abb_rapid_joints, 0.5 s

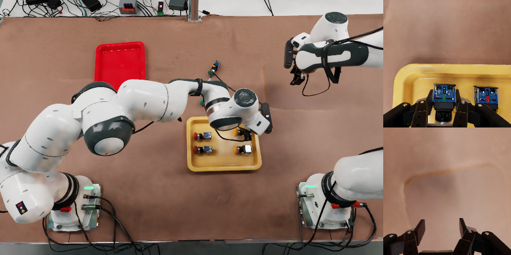R joints -8 8 16 -136 -4 144 -67, 497 -449 112, 0 0 -100, 98 -19 0, 62. L joints -57 54 -19 -78 18 142 9, 252 -223 45, -1 -24 -97, -100 -3 2, 38. Camera -93 27 1032, 35 0 -94, -1 -100 -1
T_ROB_R: MoveAbsJ [-7.5,7.8,15.8,-136.0,-3.6,143.9,-67.5], vmax, fine, tool0;
T_ROB_R: g_MoveTo 61.5;
T_ROB_L: MoveAbsJ [-56.8,53.5,-18.6,-78.3,17.6,142.1,9.1], vmax, fine, tool0;
T_ROB_L: g_MoveTo 37.8;

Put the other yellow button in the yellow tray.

T_ROB_R: MoveAbsJ [-7.5,7.9,15.8,-135.9,-3.6,143.9,-67.5], vmax, fine, tool0;
T_ROB_R: g_MoveTo 61.6;
T_ROB_L: MoveAbsJ [-57.5,55.9,-18.0,-77.1,18.8,144.4,8.9], vmax, fine, tool0;
T_ROB_L: g_MoveTo 0.0;
